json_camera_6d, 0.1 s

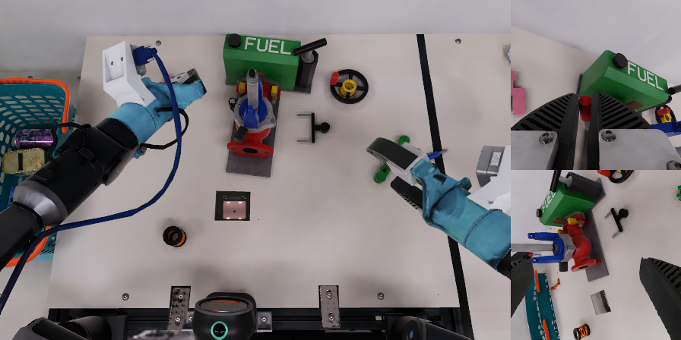R 199 -3 530, -43 -49 76, 57 50 65, 93. L -119 -159 621, 32 -60 74, 87 -14 -48, 11. Camera 709, -1 -28 -96
{"right": {"position": [0.199, -0.003, 0.530], "rotation": [0.697, -0.714, -0.062, 0.570, 0.499, 0.652], "gripper": 0.093}, "left": {"position": [-0.119, -0.159, 0.621], "rotation": [-0.387, -0.791, -0.474, 0.866, -0.135, -0.482], "gripper": 0.011}}

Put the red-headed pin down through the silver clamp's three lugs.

{"right": {"position": [0.199, -0.003, 0.530], "rotation": [0.697, -0.714, -0.062, 0.570, 0.500, 0.652], "gripper": 0.094}, "left": {"position": [-0.106, -0.180, 0.604], "rotation": [-0.240, -0.756, -0.609, 0.879, 0.097, -0.466], "gripper": 0.000}}
